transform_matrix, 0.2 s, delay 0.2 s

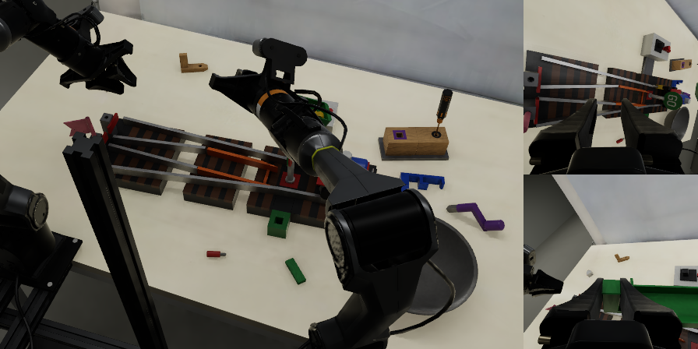R 312 5 288, 67 66 -35, 48 -74 -47, 18. L 292 247 207, 40 -43 -81, 28 -78 56, 28. Camera -360 -317 960, 57 25 -78, 40 -92 0
right matrix: 0.571 0.480 0.667 0.312 -0.145 -0.740 0.657 0.005 0.808 -0.471 -0.353 0.288; gripper: 0.018
left matrix: 0.874 0.275 0.401 0.292 0.445 -0.784 -0.432 0.247 0.196 0.556 -0.808 0.207; gripper: 0.028

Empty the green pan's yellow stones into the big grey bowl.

right matrix: 0.628 0.246 0.739 0.336 -0.295 -0.803 0.518 -0.044 0.720 -0.543 -0.431 0.291; gripper: 0.000
left matrix: 0.874 0.276 0.400 0.292 0.445 -0.784 -0.432 0.247 0.194 0.556 -0.808 0.207
